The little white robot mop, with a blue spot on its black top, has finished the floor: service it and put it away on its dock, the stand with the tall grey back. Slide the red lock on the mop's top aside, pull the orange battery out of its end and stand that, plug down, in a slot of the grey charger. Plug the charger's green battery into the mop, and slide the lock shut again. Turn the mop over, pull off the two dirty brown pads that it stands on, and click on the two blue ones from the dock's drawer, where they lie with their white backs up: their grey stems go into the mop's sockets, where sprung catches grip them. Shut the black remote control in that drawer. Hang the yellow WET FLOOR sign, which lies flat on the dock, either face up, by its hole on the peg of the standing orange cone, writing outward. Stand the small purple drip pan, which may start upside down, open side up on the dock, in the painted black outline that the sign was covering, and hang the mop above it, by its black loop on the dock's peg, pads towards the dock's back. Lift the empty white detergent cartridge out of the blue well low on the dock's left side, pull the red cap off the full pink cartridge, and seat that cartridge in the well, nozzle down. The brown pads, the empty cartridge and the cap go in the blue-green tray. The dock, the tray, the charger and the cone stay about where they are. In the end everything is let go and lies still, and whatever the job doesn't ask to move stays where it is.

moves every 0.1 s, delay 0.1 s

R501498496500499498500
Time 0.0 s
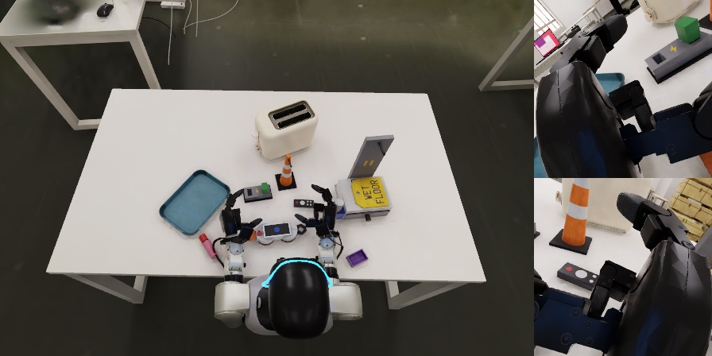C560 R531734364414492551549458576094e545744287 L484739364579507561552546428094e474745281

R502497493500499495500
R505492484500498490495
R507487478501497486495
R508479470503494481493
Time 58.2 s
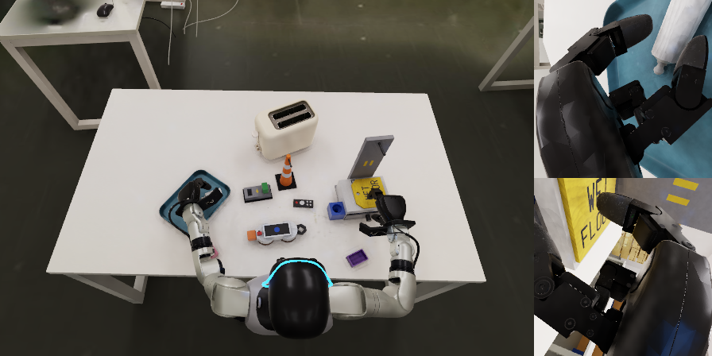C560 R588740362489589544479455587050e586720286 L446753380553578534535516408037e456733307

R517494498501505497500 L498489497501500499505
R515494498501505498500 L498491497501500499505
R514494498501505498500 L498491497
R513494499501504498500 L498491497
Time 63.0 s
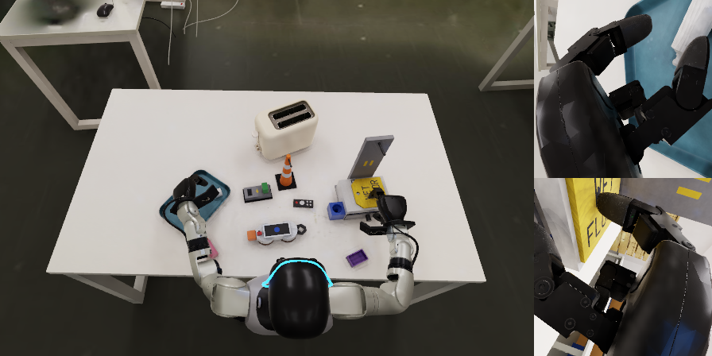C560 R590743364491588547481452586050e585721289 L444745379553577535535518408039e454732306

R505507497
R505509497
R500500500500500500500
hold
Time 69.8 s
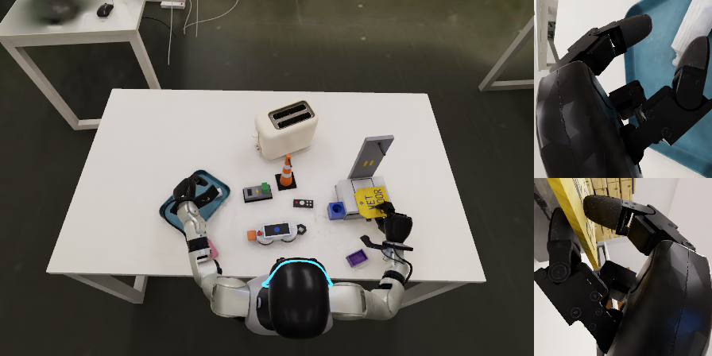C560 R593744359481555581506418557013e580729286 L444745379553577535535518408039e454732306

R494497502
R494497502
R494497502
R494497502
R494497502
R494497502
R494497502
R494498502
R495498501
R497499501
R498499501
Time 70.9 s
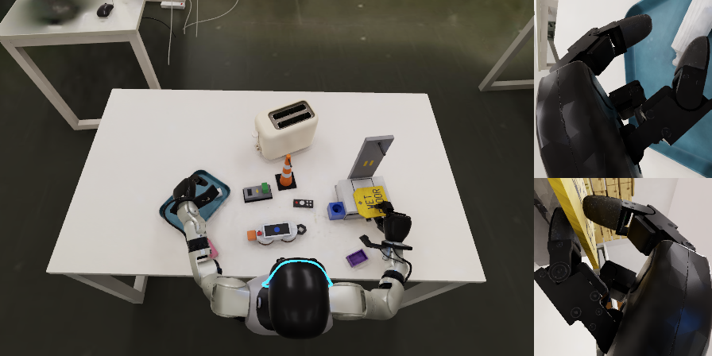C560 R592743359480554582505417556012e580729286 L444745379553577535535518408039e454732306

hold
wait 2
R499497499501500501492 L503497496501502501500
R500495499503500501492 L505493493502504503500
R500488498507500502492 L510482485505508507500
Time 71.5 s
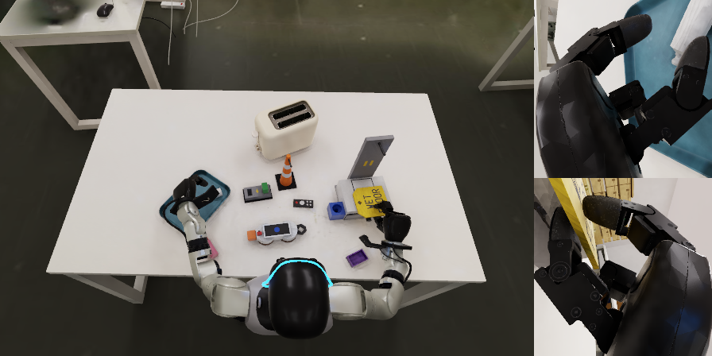C560 R591743359479554582505417556011e580729286 L445745378553577535534519408039e453733305

R502483497510501503493 L514474480507512510500
R503475496514501504493 L518468474509515513500
R503470496516501505495 L520464472510516514500
R503466495519501506500 L521461470511517514500
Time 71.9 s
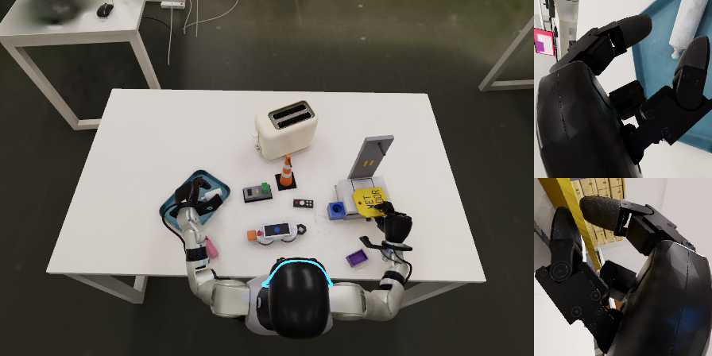C560 R591739359477546586506413549008e580729285 L449737371548581534518528406039e451734299

R503465495519501506500 L521461469511517513500
R499469495515499504497 L520465470509516513496
R495473495512497503497 L519467472509515512500
R494479496508497502497 L513476479507511509500
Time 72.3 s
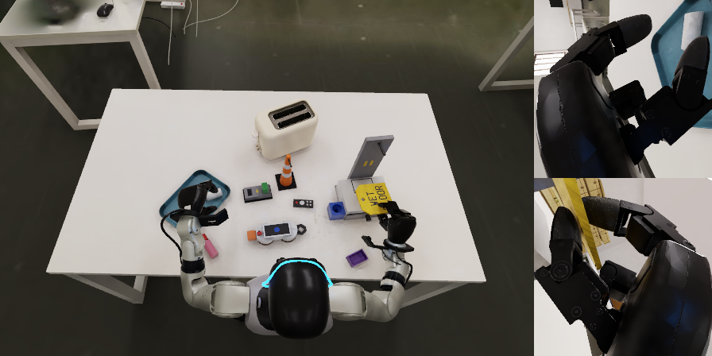C560 R591731357474531592510407534007e580729284 L456723361541584535494541409039e448734293

R487483496503494500497 L513479479507512509500
R480485495499490498497 L515479478507513511500
R472486494495487496497 L517482479508515513500
R467487495493485494497 L518485481509516513500
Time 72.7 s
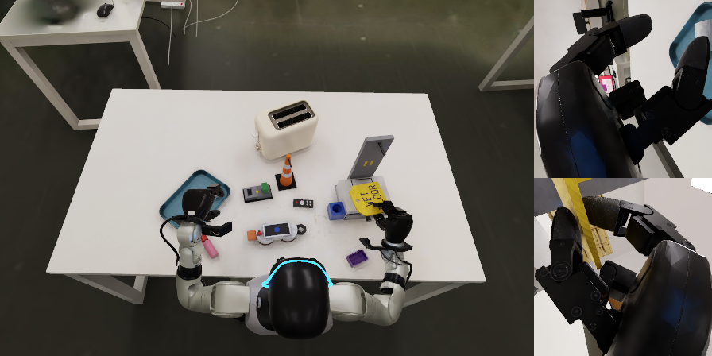C560 R585728356466532588505407536007e580729281 L461715354535586537474547416039e445732291

R464489495491483494497 L518491484508516513500
R463490495490483494497 L518492485509516514500
R464491495489483495497 L518493486509516514500
R463491495489484495497 L517493486509516513500
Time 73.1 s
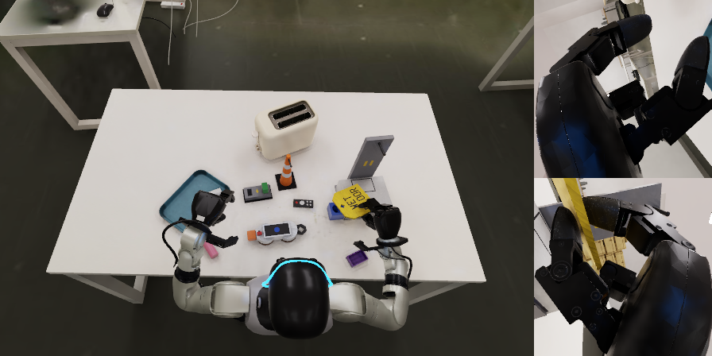C560 R572726354452548574488413548007e582726279 L469710349527587541449549429039e443730290

R464491495490484495497 L517493486508516513500
R464491495490484495497 L518492486508516513500
R464492496489483495497 L518492487508516513500
R463492496489483495497 L518493487508516513500
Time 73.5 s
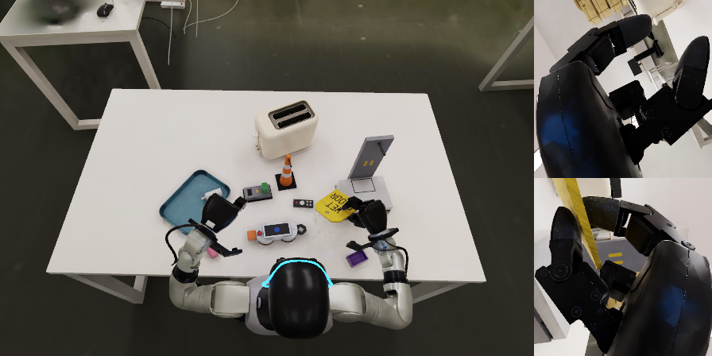C560 R559725352443562554470424557007e585722280 L476706344520586547428545447039e441727291

R463493496488484495497 L517494487507516513500
R464493495488484495497 L517494487507516512500
R464493495488484495497 L517494487507516512495
R464494495488484495497 L517493487507515512495
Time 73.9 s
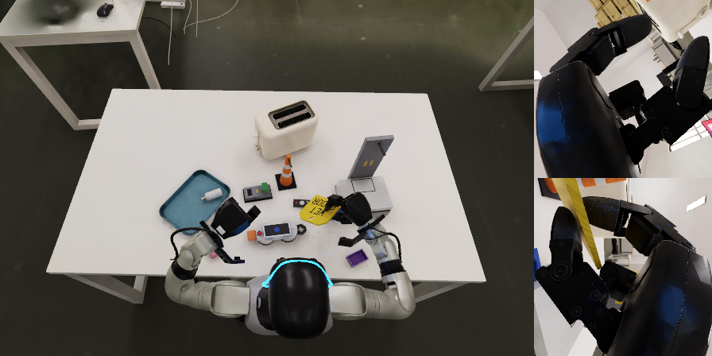C560 R546723351440574530451436559007e586719286 L483703339515583553412536468039e439722295

R463495495487484495497 L518493487507515513500
R464496495486484495497 L518494487506515512500
R463496495486484496497 L517495489505515512500
R463497495486484495497 L517496490505515512500
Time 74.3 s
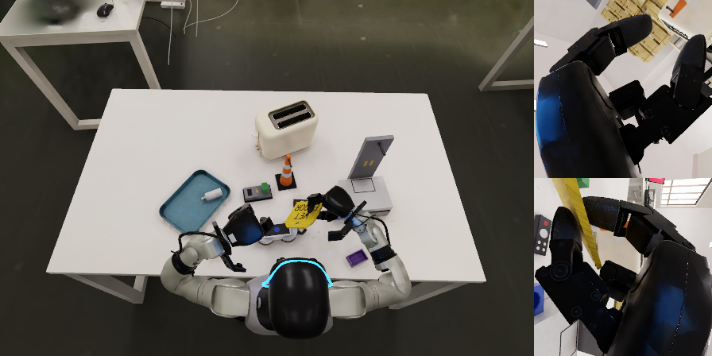C560 R533722349443582505433450555007e585718297 L491700333511578561403521491036e437716300

R467496496488486496497 L517501493505515512500
R472497498489488496497 L517506496505515512500
R480497499492492498497 L517512502505515512495
R485496501494495499497 L517515507506514513495
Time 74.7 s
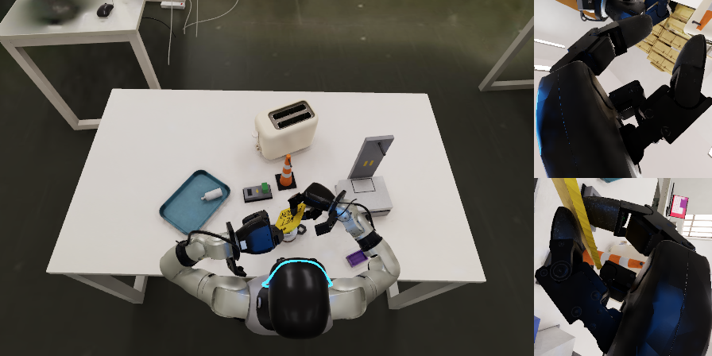C560 R522721347450585483420463548007e580717307 L498700329512574566401504513035e438709306

R493496502497498500497 L517517509506514512495
R496494503 L517519510506513513500
R498493503 L516518510506513512500
R498492503502501503497 L515516509506511511500
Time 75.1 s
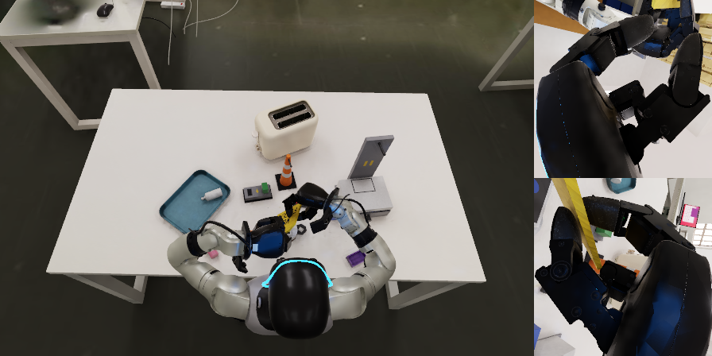C560 R519722347454586477417468547007e578717310 L505706329514568572407485532031e442708313

R498492503502501503497 L511513508504508508500
R498492503502501503497 L510510508503506507500
R498492503502501503497 L508508508502504505500e513505510
R498492503502501503497 L507506507501504504500e513505509
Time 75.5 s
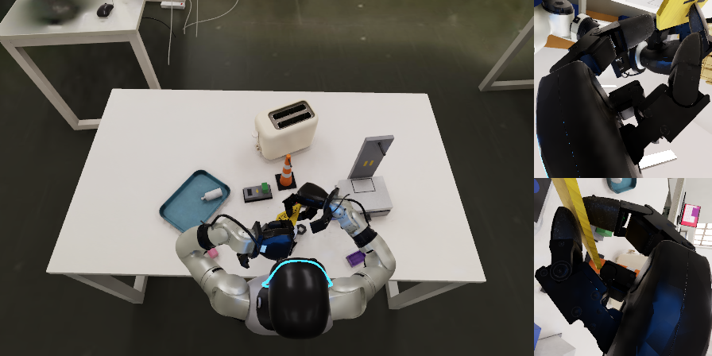C560 R519722347454586477418468547007e578717310 L510710330515565575414472542031e447708318

R498492503502501503497 L506505507501503503500
R498491503502501503497 L504504507501502503500
R498492502502500503497 L505504506501502503500
R499494502502500502497 L506504506501502503500
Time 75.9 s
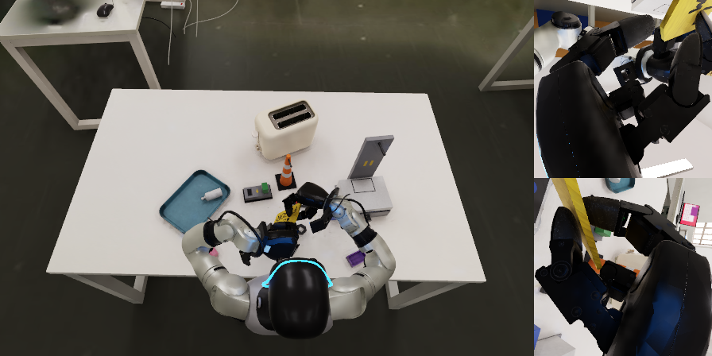C560 R519722347453585477418468547007e578717310 L512713331517563576418465546031e450709321

R499495502 L505502506
R499495502 L502500505
R499495502 L501499505
R499495502 L501498504
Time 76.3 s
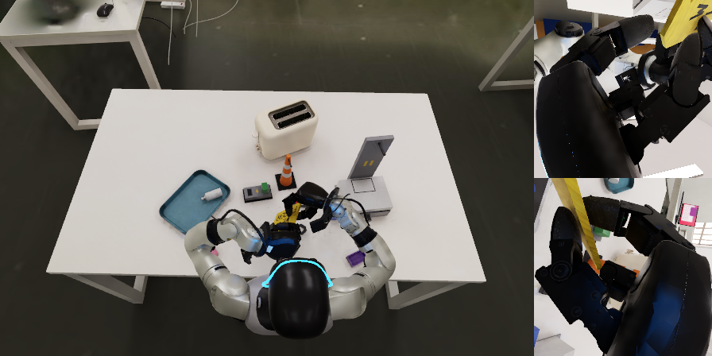C560 R519721347453585477418467547007e578717310 L513714331517562577421462548031e452709322

R499495502 L501498504
R499496502 L501498504
R499496502 L501498504
R500496502 L501498504
R500496502 L501498504
R500496502 L501498504
R500496502 L501498503
R500496502 L501498502
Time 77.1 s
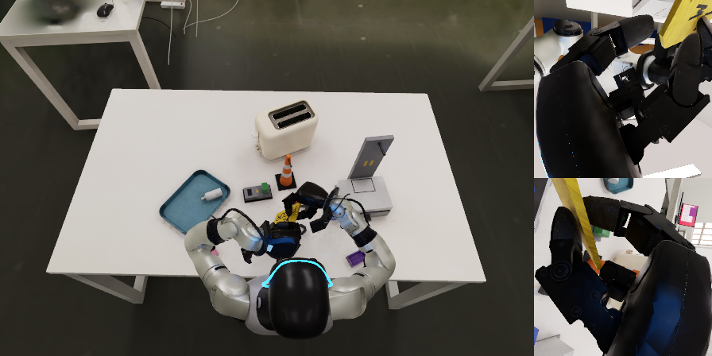C560 R519721347453585477418467547007e578717310 L513714332516563576420463548031e452709322

R500496502
R500497501
R499498501
hold
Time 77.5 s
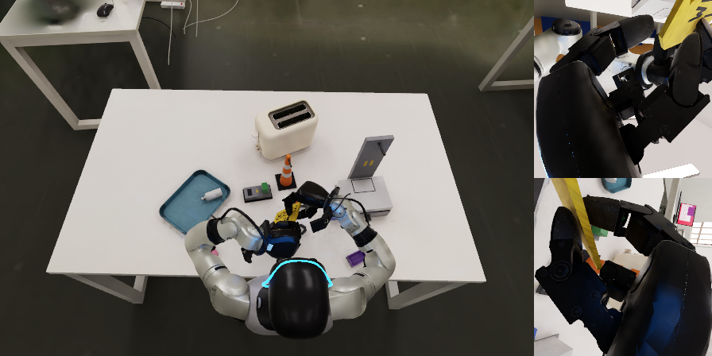C560 R519721348452585478419466547007e578717310 L513714332516563576420463547031e452709322

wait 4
L500502502503501502500
L501505504506501505500
L501508507509501508500
L501510508509501509500
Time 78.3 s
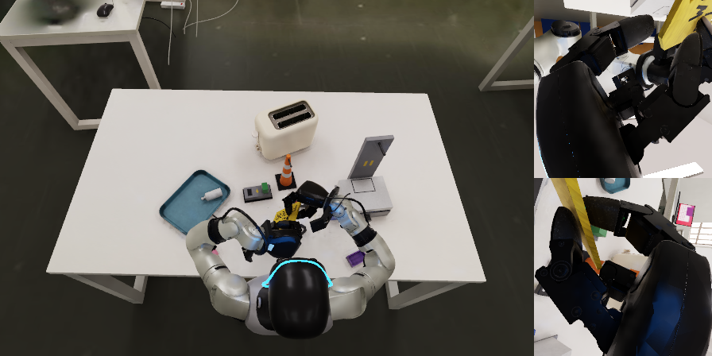C560 R519720348452585478419465547007e577717310 L514714333515560578421460546031e453709322

L501510507508501508500
L501509507506501506500
L500508506504501504500
L500507506502501503500
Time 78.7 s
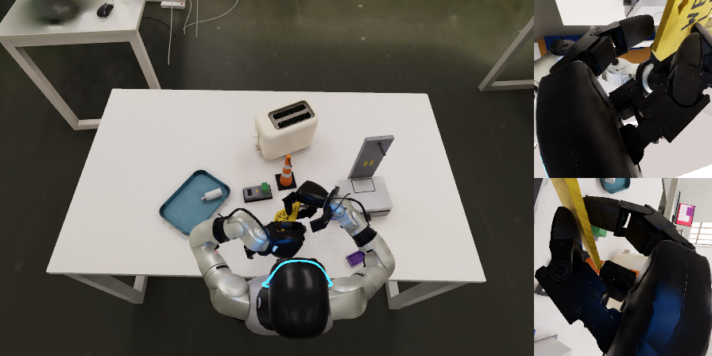C560 R519720348452585478419465547007e577717310 L515717335512554583425450543031e455709324

L500507505
L501506504
L500505502501500501472
L500503501501500500472
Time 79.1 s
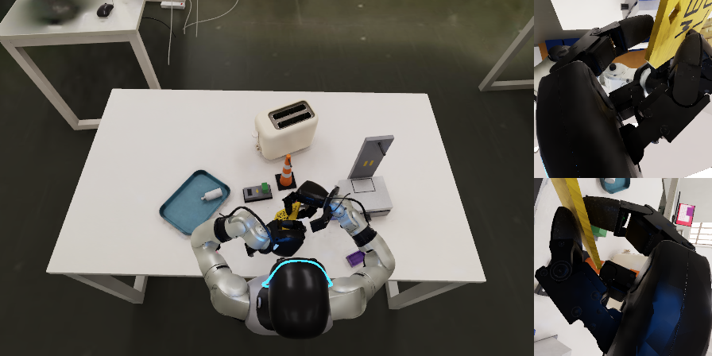C560 R519720348452585478419465547007e577717310 L515718337511553584426448543026e456710324

L499502500500500500483
hold
L500501498
L500501498
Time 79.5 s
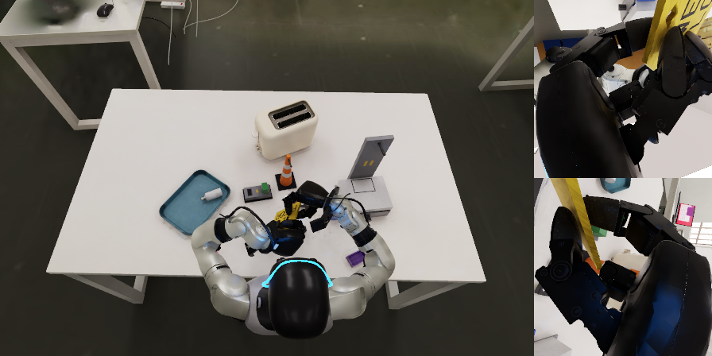C560 R519720348452585478419466547007e577717310 L515719337511553584425448542005e456711323

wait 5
R500499500500500500521
R500499500500500500521
R502496501500500500515
R505493501500500500510
R513486503499502499507 L498499502499499499500
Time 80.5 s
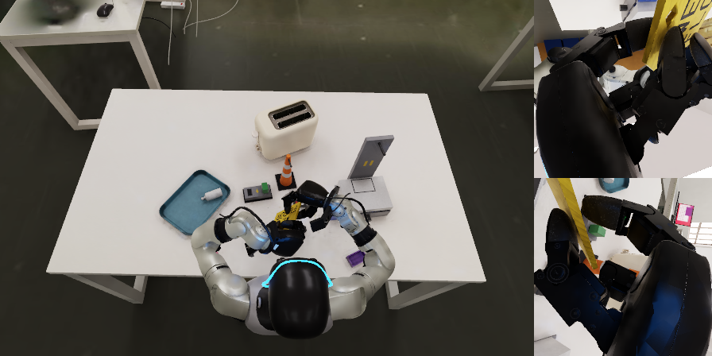C560 R519720348451585479419465547015e578716311 L515719337511553584426449543005e455711323

R521480506499503498506 L497498503498497498500
R530478507498507495500 L495496506496494496500
R535479507498510494500 L493494507494492493500
R531484505498509494500 L494495507493492493500
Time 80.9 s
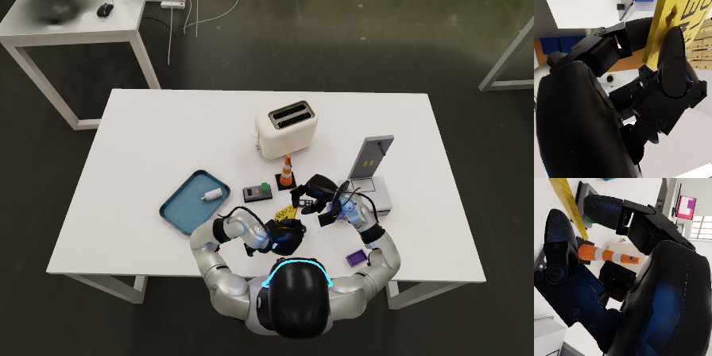C560 R526713350453586481420468551017e580712310 L514719338509555583423451541005e454711323

R531493499498510494500 L493494507492491492500
R536500495497512492500 L492492509491490491500
R536503494497513492500 L492492509491489491500
R532508490498511492500 L493492508492490491500
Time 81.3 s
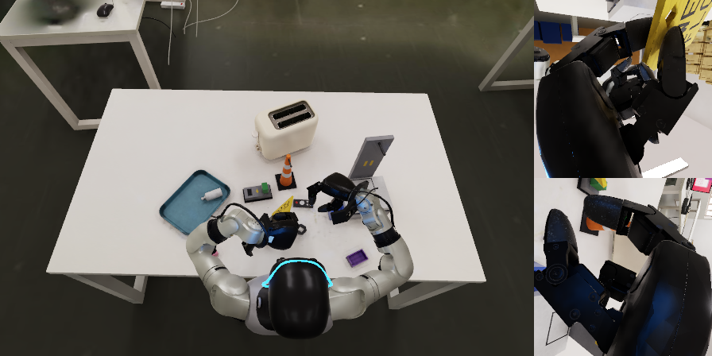C560 R538711350459590485426476562017e586707304 L511717341505561579415461536005e452712321

R532513486498511492500 L492493508492490491500
R534516484499512492500 L491493509491489491500
R522509489500507495500 L494494506494493493500
R521508489501506495500 L495493506494493493500
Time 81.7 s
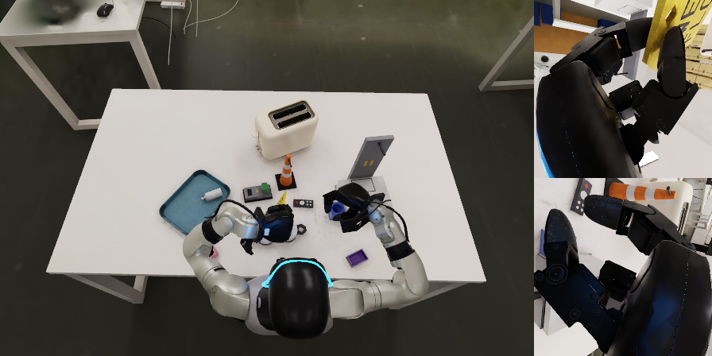C560 R549716345465593487433485573017e590704293 L508716344502568573408472529005e450713319

R525512487500508494500 L493493507493492492500
R532519483499510492500 L492493509491490491500
R521509489502507494500 L494494506493492493500
R520510489503506494500 L495494506494493493500
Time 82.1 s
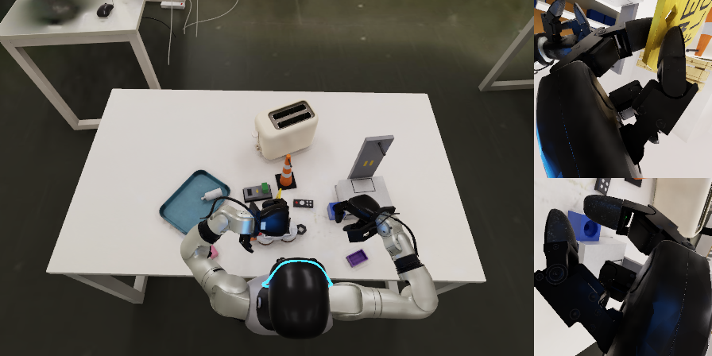C560 R558723340469594487441491580017e592702283 L505714346501573568404481522005e448713317

R521515487502507493500 L494494507493492492500
R527524482500508492500 L492493509492490491500
R520515488501505493500 L494494506494492493500
R517517486500504494496 L495495506494492494500
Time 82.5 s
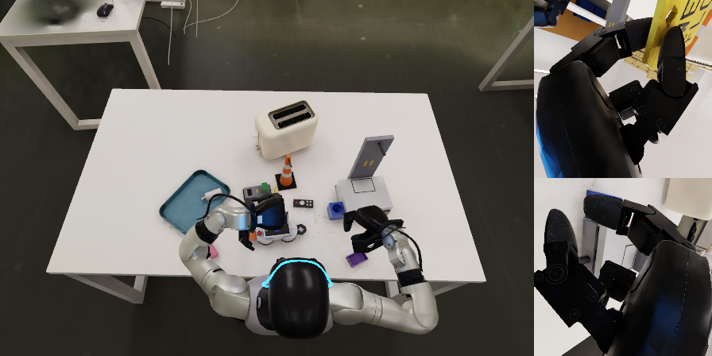C560 R565729335473596491448493585017e591705274 L503713349502578562401491514005e447713316

R517523482499505494500 L497496507493492493500
R520531477498506494500 L496496509492490491500
R515522483499504494500 L497496507494492493500
R515522483498503494500 L499496506493492492500
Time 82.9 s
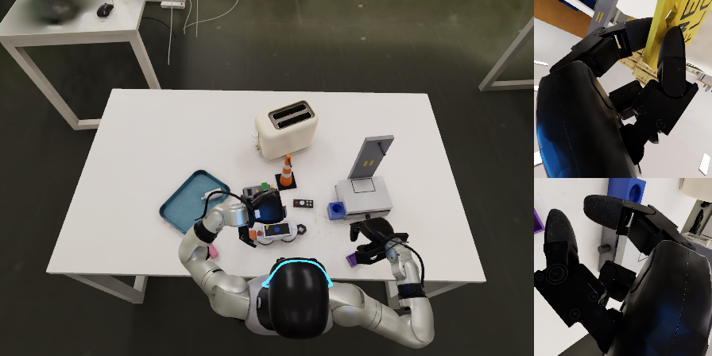C560 R570736329477597493453495588017e588709267 L502713351501583556400498505005e447714316

R517527479497505494500 L500496508491490491500
R517528478497505495500 L501497508491490490500
R514522482498504495500 L500498510490488489500
R511518485497502496500 L500498511489487488500
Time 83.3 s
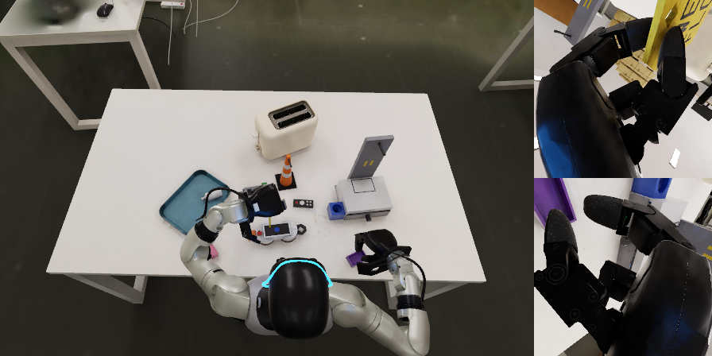C560 R575744323481598494458498591017e585712261 L501713354503588548400507493005e448715316

R507513488497502497500 L500497513488484487500
R504508492497501499500 L499497513488484486500
R502505493497500499500 L499497513488484486500
R501504494497500500500 L498497514488483487500
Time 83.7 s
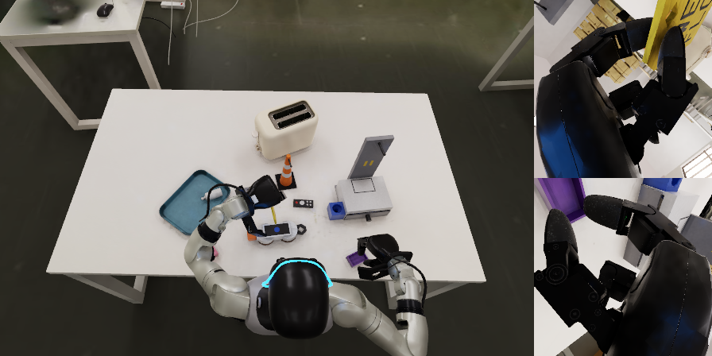C560 R577747321484599495460498592017e584713259 L501713358510593535405519475005e450718316

R501504494497500500500 L499497514487483487500
R501504494496500499500 L498497514487483487500
R501504494497500499500 L499497514488483487500
R501504494497500500500 L498497514488483487500
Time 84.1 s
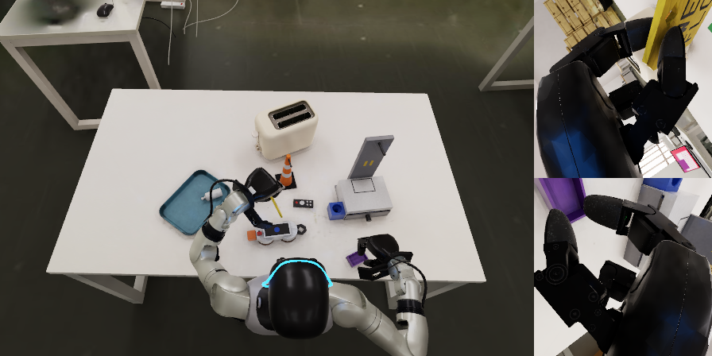C560 R577747321484599495460498592017e584713259 L501713362519596522415527454005e453720317

R501504494497500500500 L499497514488483487500
R500504494496500500500 L499497514489484487500
R500504494496500500500 L499496514489484488500
R500504494497500500500 L499496514489484488500
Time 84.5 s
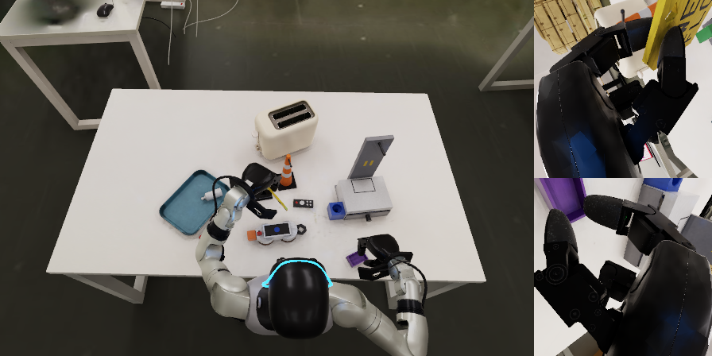C560 R577747321484599495460498592017e584713259 L500714366530595511431530434005e457722318

R500504494497500500500 L499496514489483488500
R500504494497500500500 L499497514488483487500
R500504494497500500500 L501497514488483488500
R500504494497500500500 L503499514488484488500
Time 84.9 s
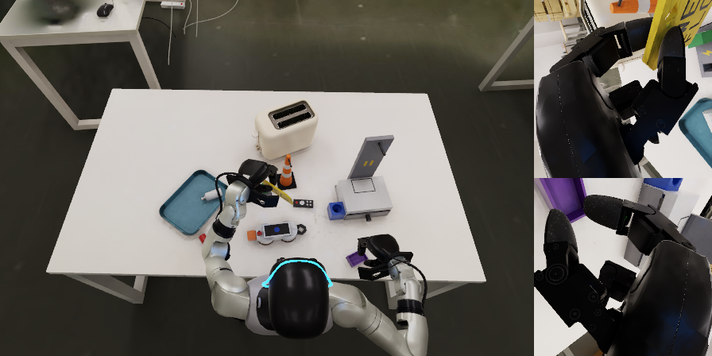C560 R577747321484599495460498592017e584713259 L500715371542590503449527418005e461723320

R500504494496499500500 L506501513489484488500
R500503496 L509503512489484488500
R500502497 L512504512489484489500
R500502497 L513504513489484489500
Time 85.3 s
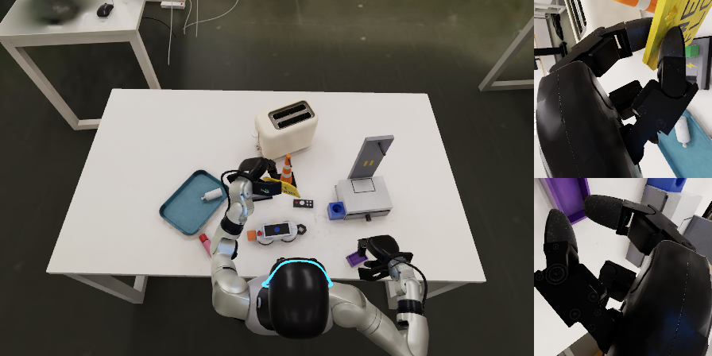C560 R577748321484598493460500592017e584712259 L502717374556583498470519407005e467723322

R499501498 L514505513489484489500
R500501498 L514505513489484489500
R500501498 L509502509494490493500
R500501498 L508501508495490494500
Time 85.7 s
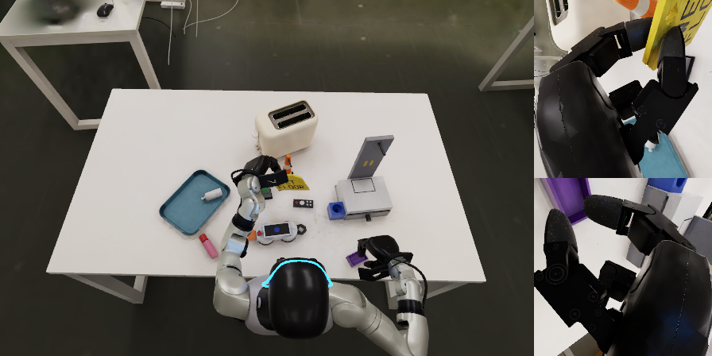C560 R577748320484598493460500592017e584712259 L507720378567574497489506401005e474722324

R500501498 L508500508495491494500
R500501498 L510499508495490494500
R500501498 L506498505497494497500
L505498504498495498500
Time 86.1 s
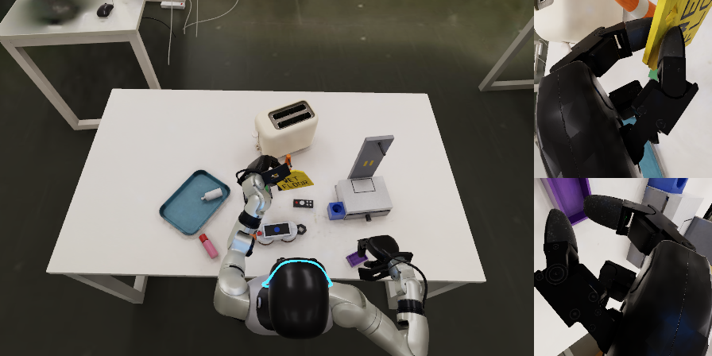C560 R577748320484598492460500591017e584712259 L509722380573568499501497400005e479721325

L506497505499495497500
L509497505498494496500
L508496504499496497500
L506496504499496498500
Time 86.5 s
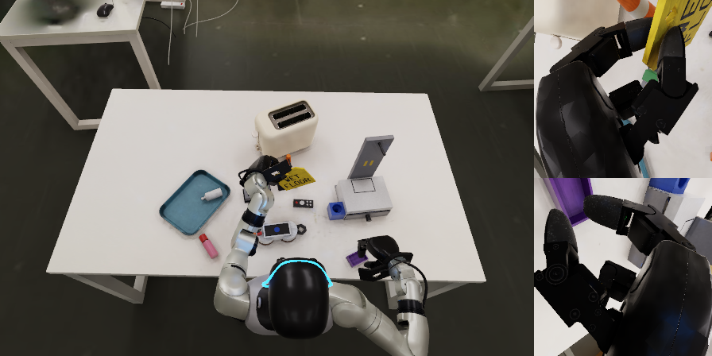C560 R577748320484598492460501591017e584712259 L511724382577564501508492401005e481720325

L507496503499497499500
L507495502
L505494501
L504493500503501501500
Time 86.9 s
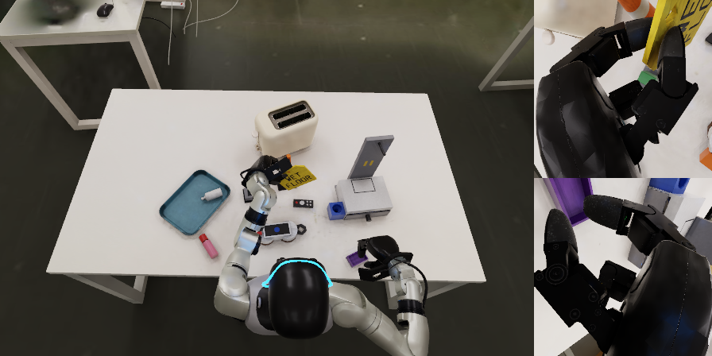C560 R577748320484598492460501591017e584712259 L511725383578562502512487402005e483719325

L505493499503502501500
L505493499503502501500
L505493499503502501500
L505493499503502501500
L506493499503502501500
L505493499503502501500
L504495499
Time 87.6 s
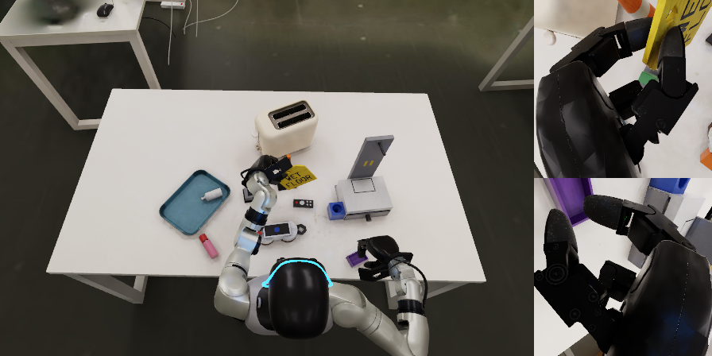C560 R577748320484598492460501591017e584712259 L512724383578563502512488401005e483719325

L503496500
L502496500
L502497500
L502497500
L502497500
L502497500
L502497500
L502497500
L502498500
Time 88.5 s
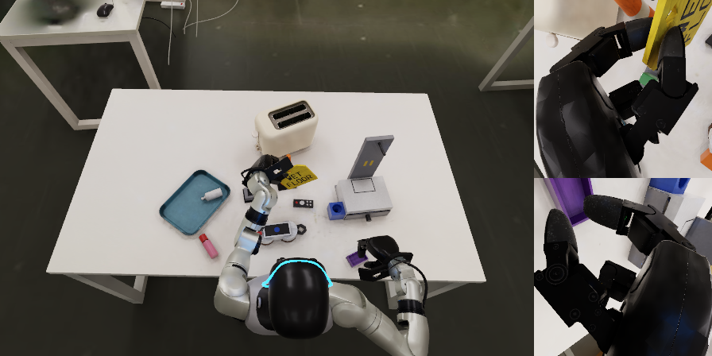C560 R577748320484598492460501591017e584712259 L512723383578563502511489401005e484719325

hold
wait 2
L502499501500499502500
L503499503499499504500
L503501504497497505500
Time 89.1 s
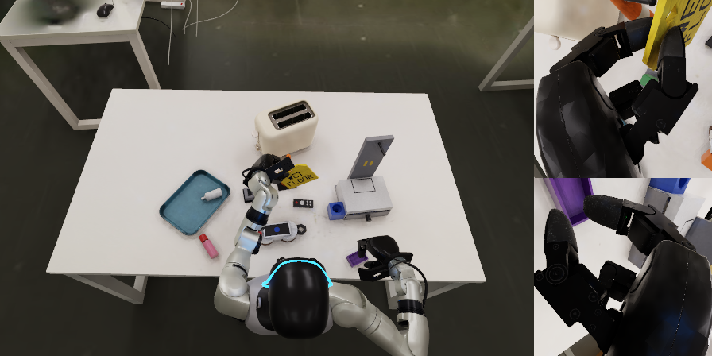C560 R577748320484598492460501591017e584712259 L513722383577563502511490401005e484718326

L501504505496496506500
L499505503497497504500
L497504502498498503500
L497503501
